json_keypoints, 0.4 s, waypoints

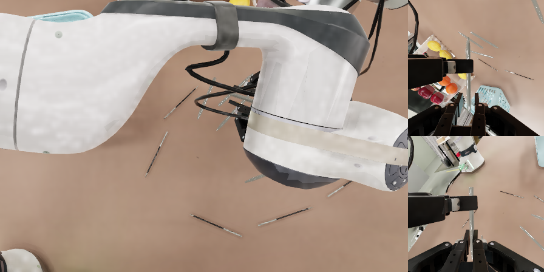R 357 -12 215, -59 50 -64, 81 38 -45, 8. L 344 35 252, 56 52 -64, -83 33 -46, 25. Camera 7 -2 851, 39 14 -91, 8 -99 -12
{"right": {"points": [427.4, -71.6, 291.2, 345.4, -17.2, 221.1, 368.0, -6.5, 208.5]}, "left": {"points": [277.0, -27.7, 329.0, 325.9, 42.3, 241.8, 362.9, 27.5, 262.1]}}

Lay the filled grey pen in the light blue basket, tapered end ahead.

{"right": {"points": [427.9, -71.0, 291.4, 349.0, -15.3, 219.4, 365.4, -7.6, 210.3]}, "left": {"points": [276.9, -27.7, 328.9, 336.1, 38.2, 247.4, 352.6, 31.6, 256.5]}}
